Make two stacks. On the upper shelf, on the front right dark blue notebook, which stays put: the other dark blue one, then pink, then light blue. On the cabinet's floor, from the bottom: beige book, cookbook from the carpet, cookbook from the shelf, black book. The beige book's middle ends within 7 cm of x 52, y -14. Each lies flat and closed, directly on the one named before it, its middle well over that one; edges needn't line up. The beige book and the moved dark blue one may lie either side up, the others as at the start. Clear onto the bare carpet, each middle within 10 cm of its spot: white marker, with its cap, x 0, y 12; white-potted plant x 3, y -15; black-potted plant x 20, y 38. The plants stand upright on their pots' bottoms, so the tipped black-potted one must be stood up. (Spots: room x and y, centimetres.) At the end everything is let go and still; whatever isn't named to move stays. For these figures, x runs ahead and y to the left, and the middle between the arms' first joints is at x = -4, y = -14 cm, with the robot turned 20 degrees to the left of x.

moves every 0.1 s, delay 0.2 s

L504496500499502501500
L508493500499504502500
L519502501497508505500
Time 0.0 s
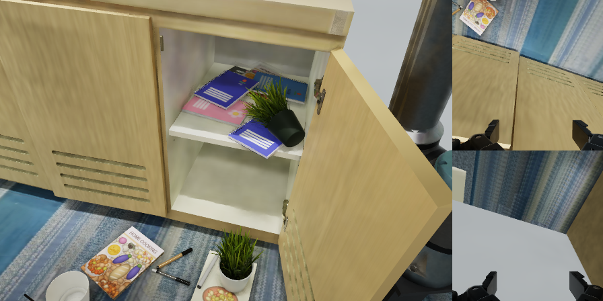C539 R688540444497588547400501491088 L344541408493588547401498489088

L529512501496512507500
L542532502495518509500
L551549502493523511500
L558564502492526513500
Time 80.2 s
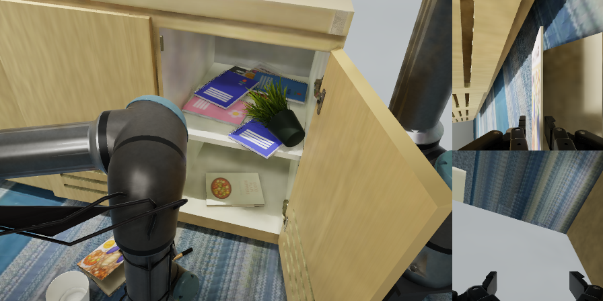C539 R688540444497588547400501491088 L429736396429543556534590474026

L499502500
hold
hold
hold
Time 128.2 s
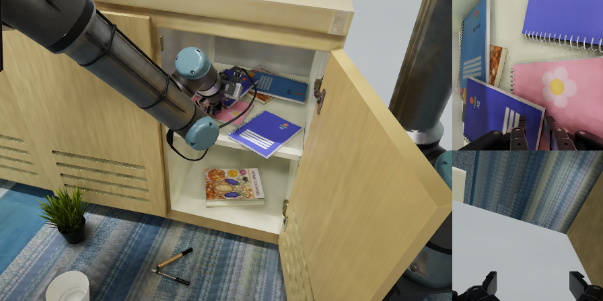C539 R688540444497588547400501491088 L506637475528571565474571434026

L503499504
L503498504
L503498504
L503498504
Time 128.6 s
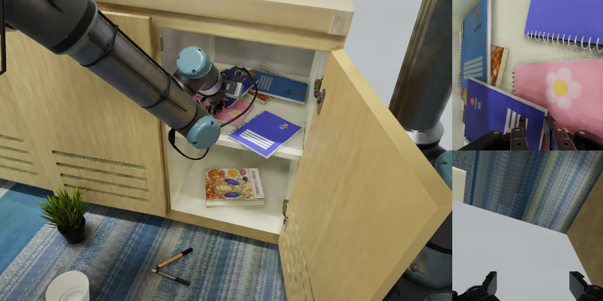C539 R688540444497588547400501491088 L506637476528571565474571434026

L503498503
L503498503
L503497503
L503497503
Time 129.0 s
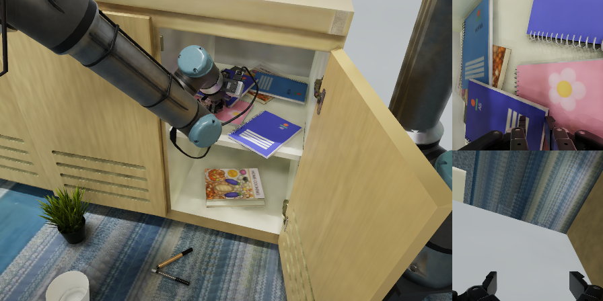C539 R688540444497588547400501491088 L507636477528571565474571434026

L503497504
L503498504
L503498504
L503498503
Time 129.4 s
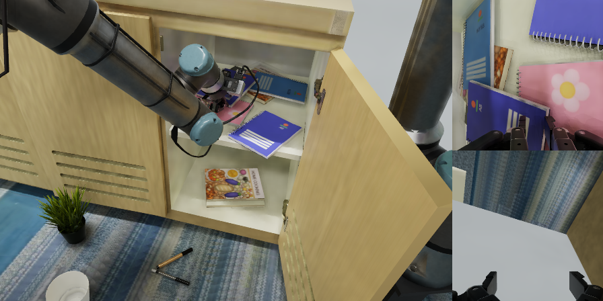C539 R688540444497588547400501491088 L507636477528571565474571434026

L503498503
L503498503
L503498503
L502497504
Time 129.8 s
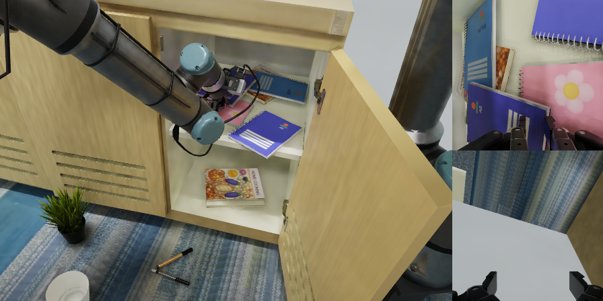C539 R688540444497588547400501491088 L508635478528571565474571434026

L502497504
L502497504
L503498504
L503498503
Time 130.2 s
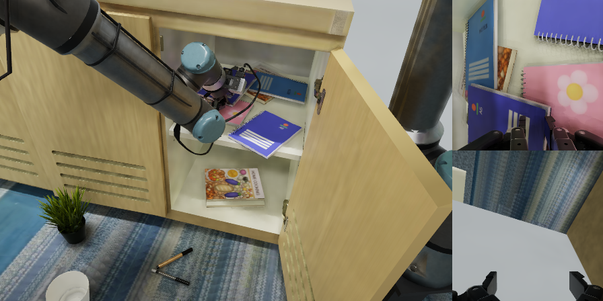C539 R688540444497588547400501491088 L508635479528571565474571434026

L503498503
L502498502
L500499499
L498500496
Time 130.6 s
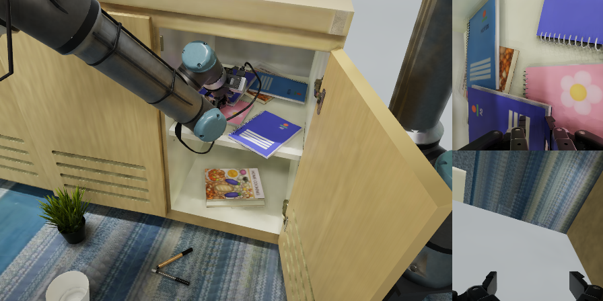C539 R688540444497588547400501491088 L509634480528571565474571434026

L497503496
L498506496
L500504499
L502504501
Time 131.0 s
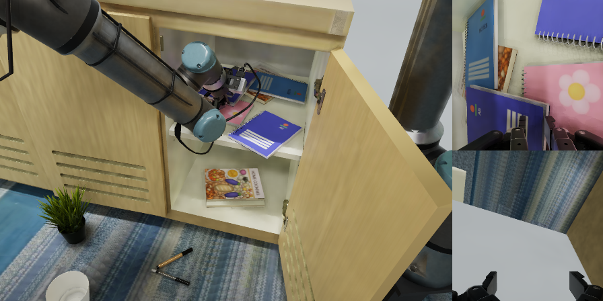C539 R688540444497588547400501491088 L508635479528571565474570434026

L503503503
L504501504
L504498505
L504496505
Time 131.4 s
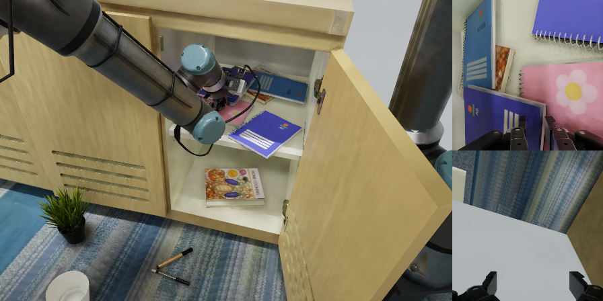C539 R688540444497588547400501491088 L508636479528571565474571434026

L504493505
L504491504
L503488503
L503485503
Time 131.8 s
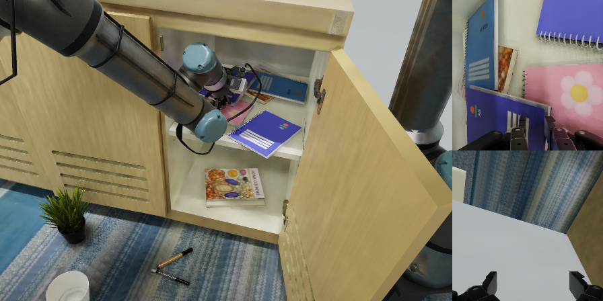C539 R688540444497588547400501491088 L509635480528571565474571434026

L502485502
L502487502
L501491501
L501493501
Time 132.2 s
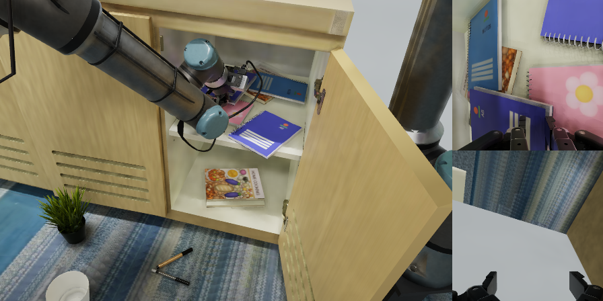C539 R688540444497588547400501491088 L510633481528571565474570434026

L501494501
L501495501
L501496501
L501497501
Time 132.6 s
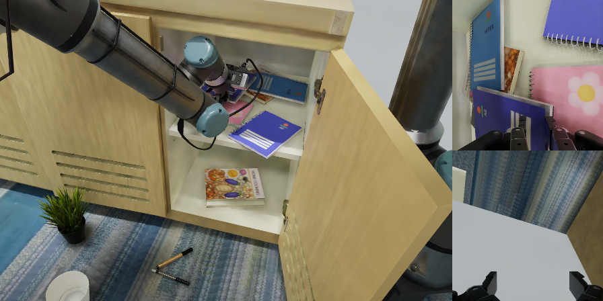C539 R688540444497588547400501491088 L510632481528571565474570434026

hold
hold
hold
hold
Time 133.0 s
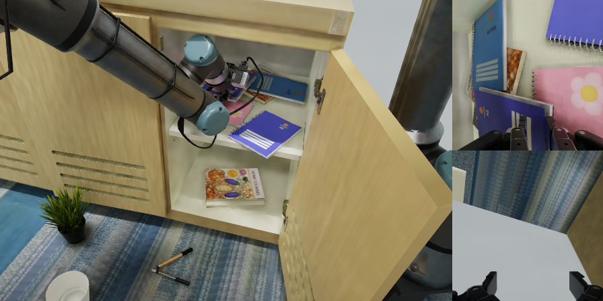C539 R688540444497588547400501491088 L510631481528571565474571434026

hold
L499502498
L499502497
L498503497
L498502497
L499502497
L499503497
L499503497
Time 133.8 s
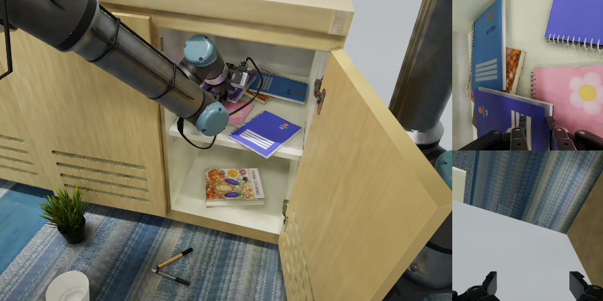C539 R688540444497588547400501491088 L510631481528571565474571434026

L499504498
L499504498
L500505498
L500506499
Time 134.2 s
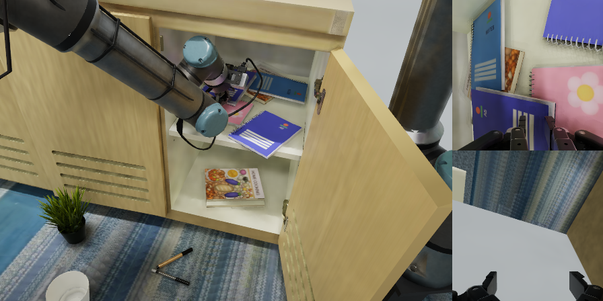C539 R688540444497588547400501491088 L510632480528571565474571434026

L500507499
L500508499
L500507499
L500506499
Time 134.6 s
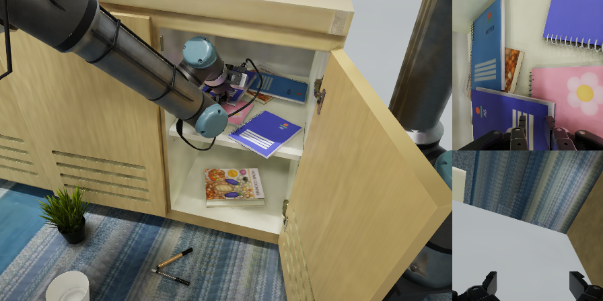C539 R688540444497588547400501491088 L510632480529571565474571434026

L500505499
L500504499
L500503499
L500503499
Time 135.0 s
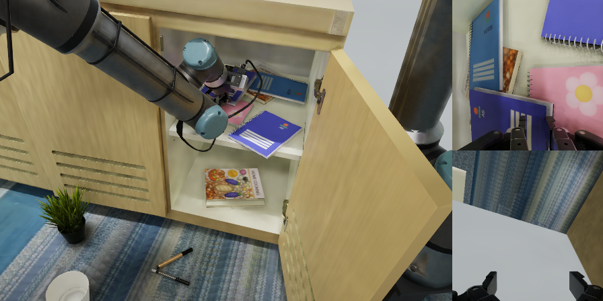C539 R688540444497588547400501491088 L510633480528571565474571434026

L500502500
hold
hold
hold
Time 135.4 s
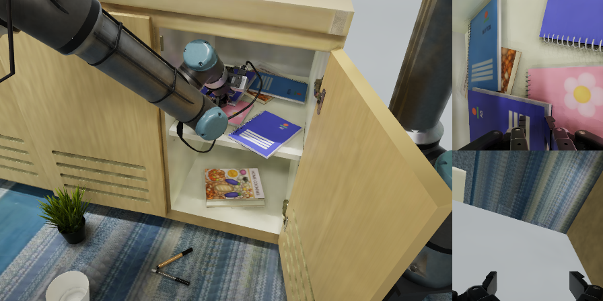C539 R688540444497588547400501491088 L510634480528571565474571434026

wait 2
L499500500
L499502500
L500503500
L500504500
L500504501
L501503502
L501502503
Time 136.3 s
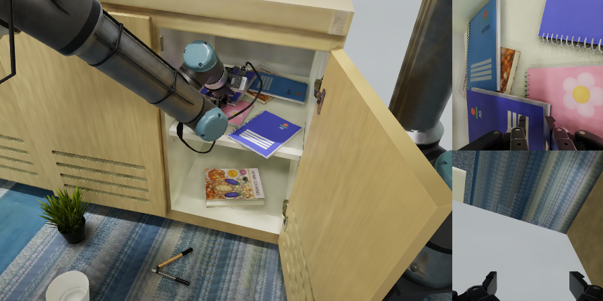C539 R688540444497588547400501491088 L510635480528571565474571434026

L502500504
L502498504
L502497503501500500500
L501494503503500499500
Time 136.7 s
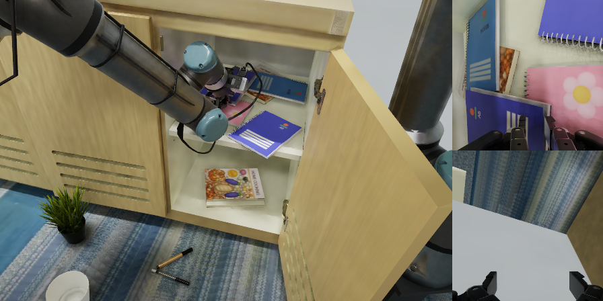C539 R688540444497588547400501491088 L510635481528571565474571434026

L501492502504500498500
L501489502506500497500
L501488501507500497500
L501487501508500496500
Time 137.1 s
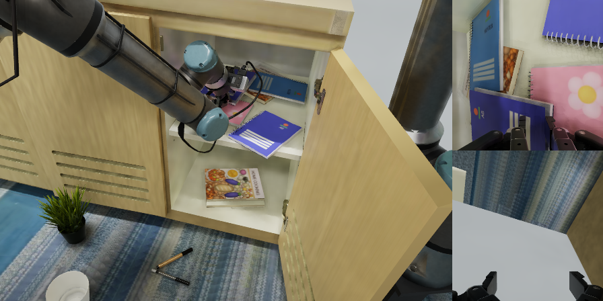C539 R688540444497588547400501491088 L510633482529569567475573436026

L501485501509500496500
L501485502509500496500
L501485502508500496500
L501489501506500497500
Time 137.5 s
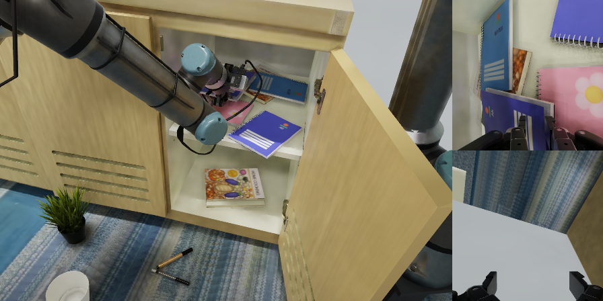C539 R688540444497588547400501491088 L510630482531564570477577440026

L501493500504500498500
L500496500
hold
hold
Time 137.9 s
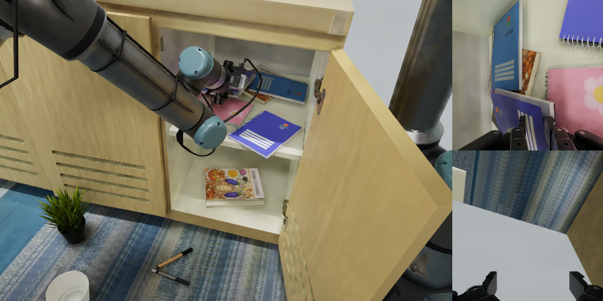C539 R688540444497588547400501491088 L511627482533559574479581445026

hold
hold
hold
L500499500501499498500
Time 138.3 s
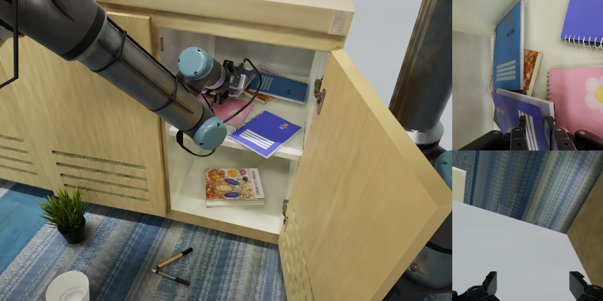C539 R688540444497588547400501491088 L510627482533558574479581445026

L499497500502497496500
L498494501503494492500
L497491501505491488500
L495488502506488483500
L493485503507486480500
L492484503508485478500
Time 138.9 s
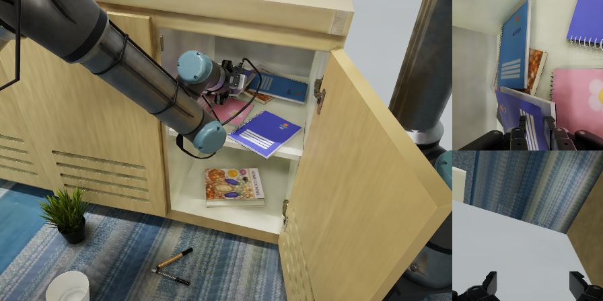C539 R688540444497588547400501491088 L510625483533553578488584447026

L491483503509484476500
L490483503510483475500
L489483503510483475500
L488483504510483475500
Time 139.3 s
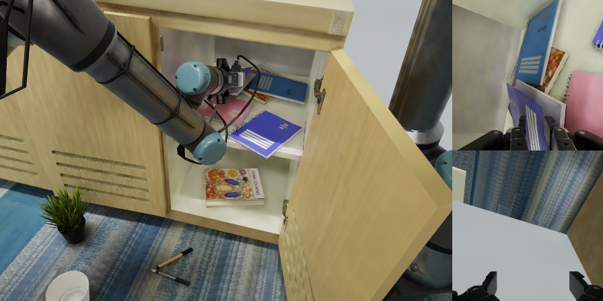C539 R688540444497588547400501491088 L508622483531543585508588452026

L488483504510483474500
L488484504509483476500
L489486504509484477500
L490488504508486479500
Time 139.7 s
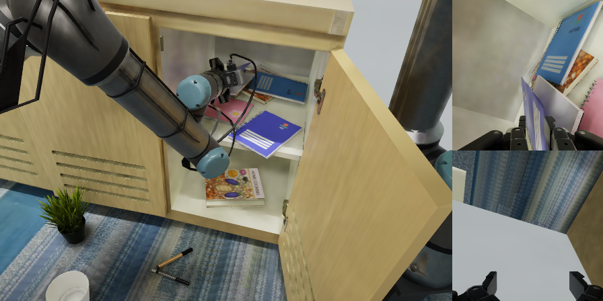C539 R688540444497588547400501491088 L505618484525528593536586464026

L491489503507488482500
L495496502505491488500
L499503500504495494500
L503510498503497499500
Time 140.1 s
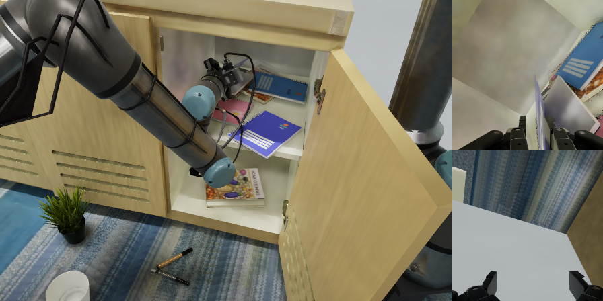C539 R688540444497588547400501491088 L503615485519519596551582474026

L506515497502499502500
L508517497502499504500
L508517497502500504500
L506513498502500503500
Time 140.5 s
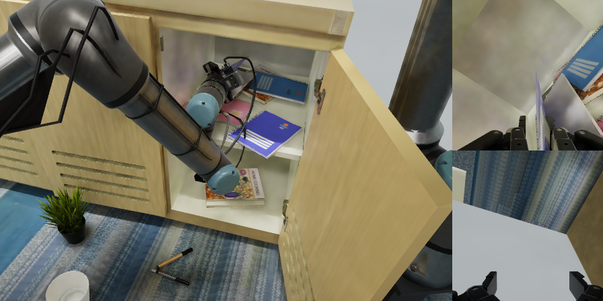C539 R688540444497588547400501491088 L503618484516516597554581478026

L504508499
L503504499
L502502500
hold
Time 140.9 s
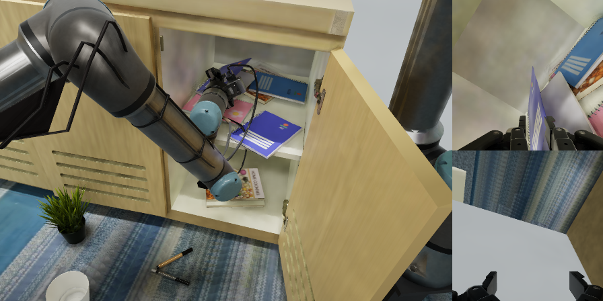C539 R688540444497588547400501491088 L504621484516515598552583479026

hold
hold
hold
hold
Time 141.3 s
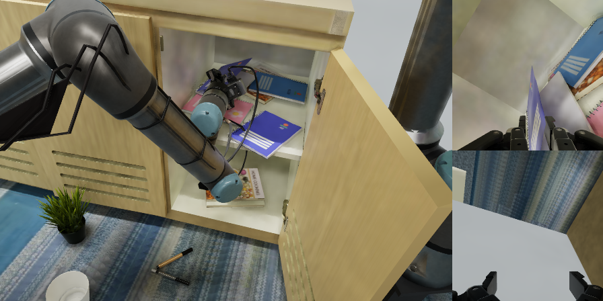C539 R688540444497588547400501491088 L505621484516514598552583479026

L499502507499501501500
L498504513
L497506520498502502500
L495508525498503503500
L494509526498503503500
L494509526499503503500
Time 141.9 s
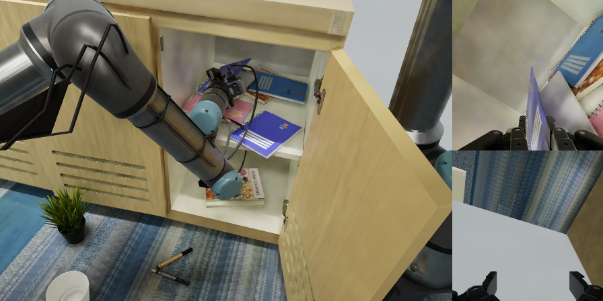C539 R688540444497588547400501491088 L505622486516515597551583478026

L495507519499503502500
L496505513
L498503507
L499502504
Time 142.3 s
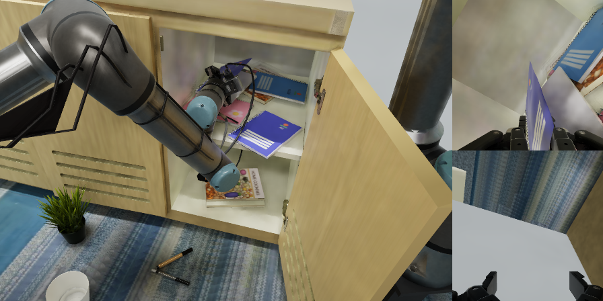C539 R688540444497588547400501491088 L503624493519517597549584476026

L499501502
hold
hold
hold
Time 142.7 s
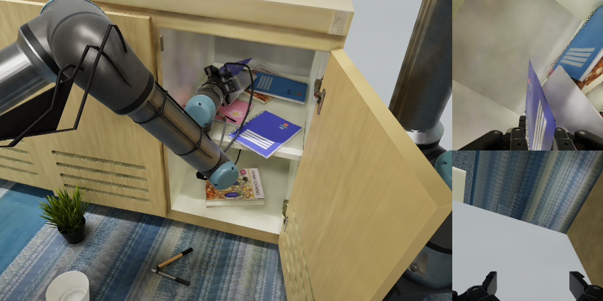C539 R688540444497588547400501491088 L503624494520517597548584475026

hold
hold
L500500499500499500474
L500500499500499500474
L500500499500499500474
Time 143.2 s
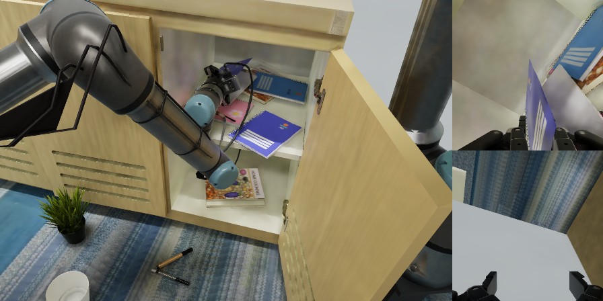C539 R688540444497588547400501491088 L503624494520517597548584475026

hold
L501500500500500500484
hold
hold
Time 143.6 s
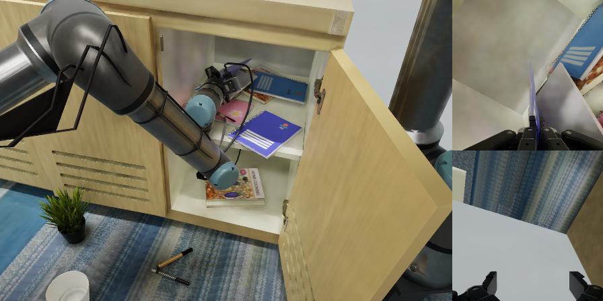C539 R688540444497588547400501491088 L503624493519517597548584476003

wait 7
L500492500
L501484499
L505468497501500501498
L510453495502500502498
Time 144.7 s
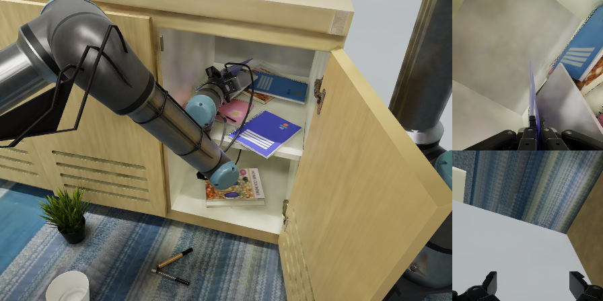C539 R688540444497588547400501491088 L503624494519517597548584475003

L520440489503500504498
L529432485504500506498
L541432478504500508498
L551434474505500510498
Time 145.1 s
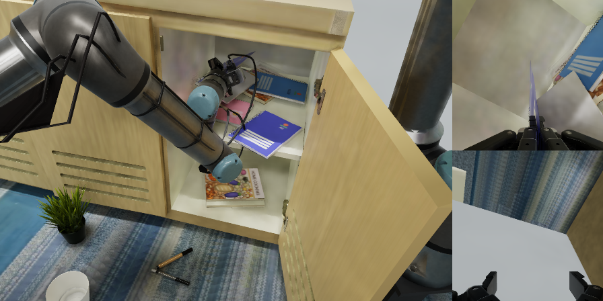C539 R688540444497588547400501491088 L506615493519517597546585476003

L557441470506500511498
L560446468506500511498
L557455469506500510498
L552462471505500509498
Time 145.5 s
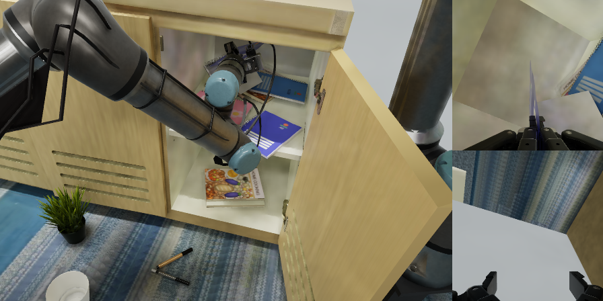C539 R688540444497588547400501491088 L517601487518514597539590480003

L539473471506499510498
L528484470506498511498
L509494467509497514498
L495503463511496517498
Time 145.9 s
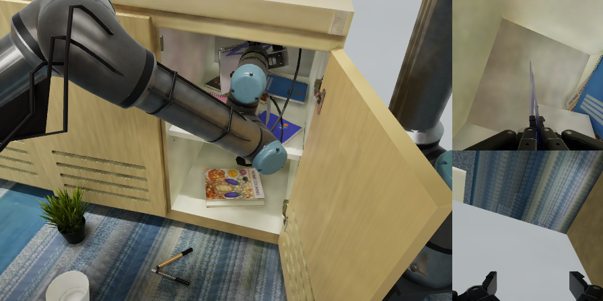C539 R688540444497588547400501491088 L530591479516511598531594485003

L475508456511495516498
L460512451511494515498
L446509444507496506498
L438503439504497496498
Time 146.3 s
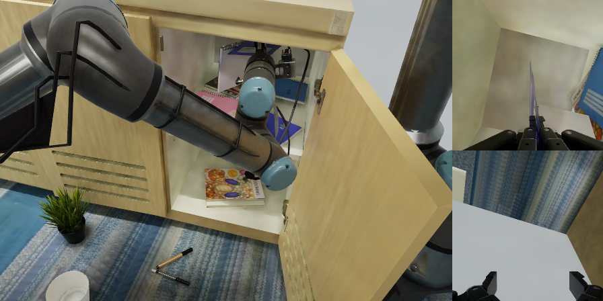C539 R688540444497588547400501491088 L529591471513505599520598493003

L437493439499501485498
L438486440496503477498
L450483443493505474498
L462481445491505473498
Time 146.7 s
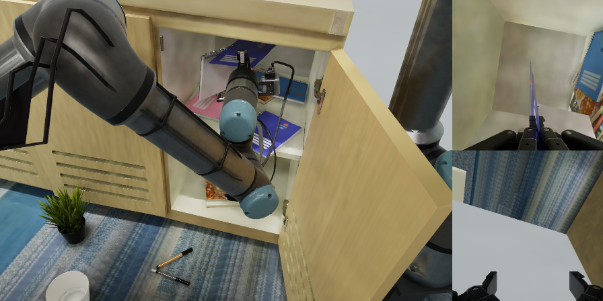C539 R688540444497588547400501491088 L514592456511501599522597497003

L482481447490505476498
L498482449490505478498
L521483449490505482498
L540483448490505485498
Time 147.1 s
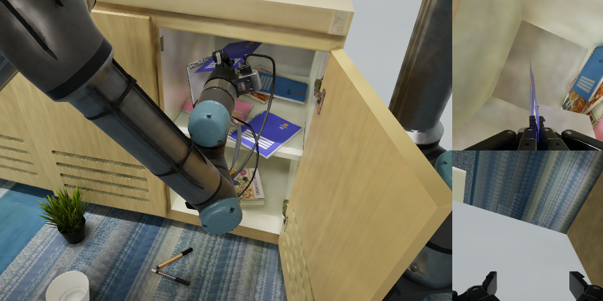C539 R688540444497588547400501491088 L506588443516505599542590488003

L557484450490504488498
L568485451490504491498
L570488456491503493498
L569490460492503494498
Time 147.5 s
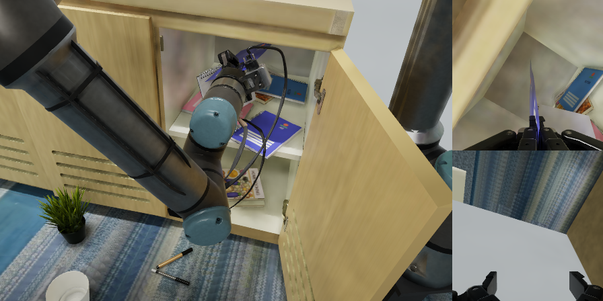C539 R688540444497588547400501491088 L517585431521512597552583479003

L560494467493502495498
L551498473493502496498
L534504482495501497498
L520510490496501497498
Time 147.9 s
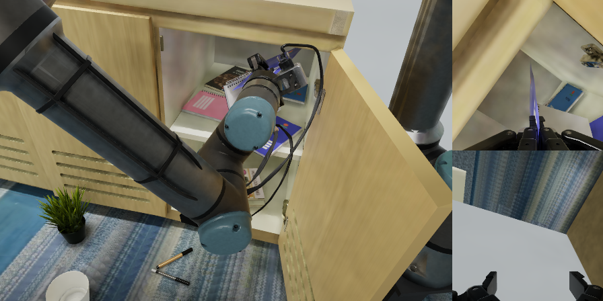C539 R688540444497588547400501491088 L531583423523517596554579473003

L510509495497501498498
L504508497
L502504498
L501502499
